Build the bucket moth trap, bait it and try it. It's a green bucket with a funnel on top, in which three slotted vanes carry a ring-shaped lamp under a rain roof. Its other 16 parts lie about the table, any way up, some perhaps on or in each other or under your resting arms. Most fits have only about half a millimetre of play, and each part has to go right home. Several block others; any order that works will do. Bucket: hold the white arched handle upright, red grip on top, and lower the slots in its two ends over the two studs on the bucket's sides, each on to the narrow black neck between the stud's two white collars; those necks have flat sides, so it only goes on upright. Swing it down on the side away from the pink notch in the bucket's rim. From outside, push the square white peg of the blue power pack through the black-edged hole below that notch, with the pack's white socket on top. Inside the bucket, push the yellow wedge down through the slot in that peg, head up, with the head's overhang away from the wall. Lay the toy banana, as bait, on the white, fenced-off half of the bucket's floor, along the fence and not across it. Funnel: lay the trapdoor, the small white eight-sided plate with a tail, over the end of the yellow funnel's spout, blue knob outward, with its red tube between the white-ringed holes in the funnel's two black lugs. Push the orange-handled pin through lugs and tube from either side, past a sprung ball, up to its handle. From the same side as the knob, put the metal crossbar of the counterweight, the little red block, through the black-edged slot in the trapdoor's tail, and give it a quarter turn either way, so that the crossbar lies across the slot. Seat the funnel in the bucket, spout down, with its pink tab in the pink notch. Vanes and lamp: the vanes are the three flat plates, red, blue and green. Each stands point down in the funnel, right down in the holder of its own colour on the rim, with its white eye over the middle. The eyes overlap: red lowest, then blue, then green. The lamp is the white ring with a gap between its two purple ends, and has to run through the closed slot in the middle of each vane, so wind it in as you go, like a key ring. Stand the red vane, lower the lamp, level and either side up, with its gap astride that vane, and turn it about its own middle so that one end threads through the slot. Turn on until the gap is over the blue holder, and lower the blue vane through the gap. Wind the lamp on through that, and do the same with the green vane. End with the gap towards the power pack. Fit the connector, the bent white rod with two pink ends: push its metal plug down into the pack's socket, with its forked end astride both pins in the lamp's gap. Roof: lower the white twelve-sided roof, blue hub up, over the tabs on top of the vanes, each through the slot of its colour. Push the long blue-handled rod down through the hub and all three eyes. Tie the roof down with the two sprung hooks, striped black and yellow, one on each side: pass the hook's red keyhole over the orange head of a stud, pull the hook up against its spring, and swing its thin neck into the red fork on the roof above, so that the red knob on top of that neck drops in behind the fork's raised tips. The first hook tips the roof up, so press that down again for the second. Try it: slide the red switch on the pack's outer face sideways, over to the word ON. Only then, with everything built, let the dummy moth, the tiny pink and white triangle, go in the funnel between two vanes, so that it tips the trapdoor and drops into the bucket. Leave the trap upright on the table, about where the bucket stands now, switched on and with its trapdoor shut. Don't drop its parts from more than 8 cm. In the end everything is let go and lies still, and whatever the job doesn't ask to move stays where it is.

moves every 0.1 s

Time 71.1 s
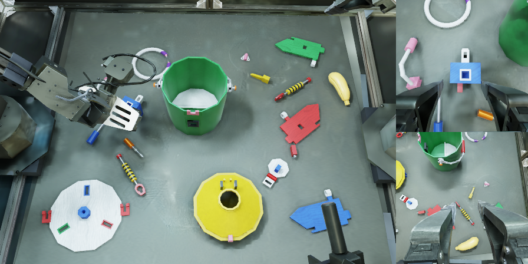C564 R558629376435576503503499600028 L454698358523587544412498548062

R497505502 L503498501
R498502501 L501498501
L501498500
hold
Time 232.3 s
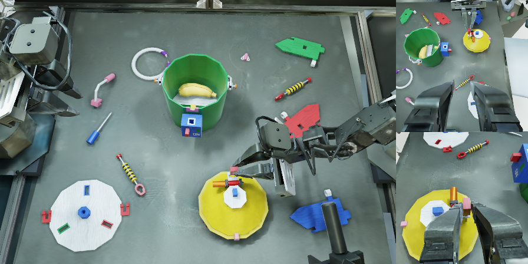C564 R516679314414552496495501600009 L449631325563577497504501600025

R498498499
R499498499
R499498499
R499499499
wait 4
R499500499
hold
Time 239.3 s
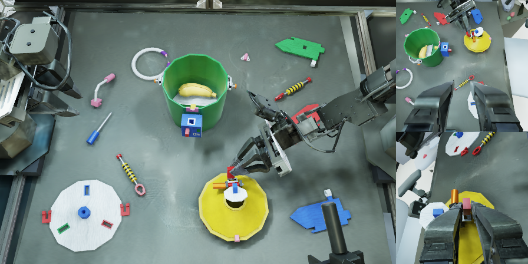C564 R515683315414539467494556582009 L449630325563577497504501600025

R499496502
R498495504499501500492
R495492506499502502492
R496490505505502502492
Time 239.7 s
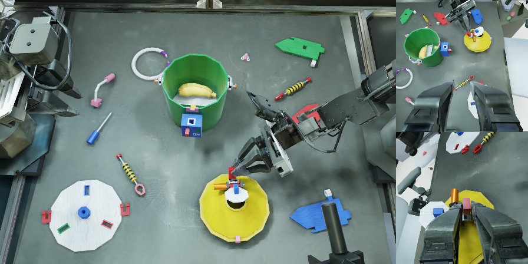C564 R515683314415540467494556583009 L449630325563577497504501600025

R498489504512502502492
R497485500516501503492
R497482497516501504492
R495483498513502504492
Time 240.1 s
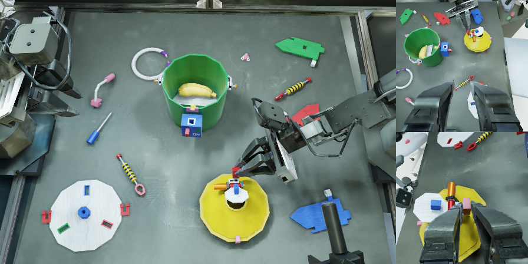C564 R518684315416548475493537593009 L449630325563577497504501600025

R492483497511502505492
R491484498510503505492
R489483497510503505492
R489482497509503505492
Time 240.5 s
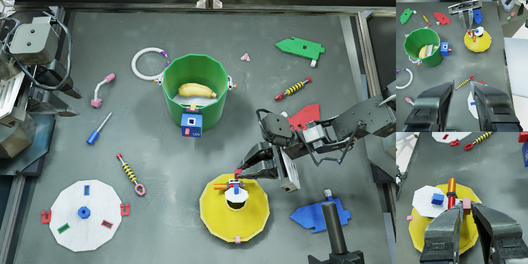C564 R519683314416552485492516598009 L449630325563577497504501600025

R489481496509503505492
R488481497507503506492
R488482497504503506492
R488482499502503506492
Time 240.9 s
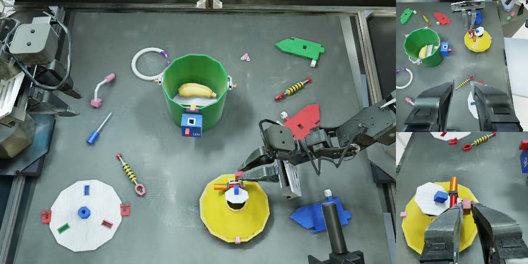C564 R519683312416553491491503600009 L449630325563577497504501600025

R487482499501503506492
R487482499500503505492
R487482499499503505492
R488483500498503505492
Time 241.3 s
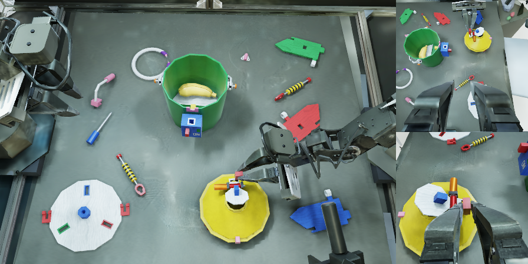C564 R519683312415553493492500600009 L449630325563577497504501600025

R488483499497503506492
R488483500497503505492
R491487500498502504492
R494491500499501503492
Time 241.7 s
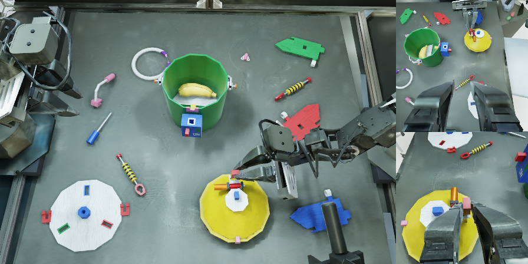C564 R516679312413550494494501600009 L449630325563577497504501600025

R497495500
R498497500
hold
hold
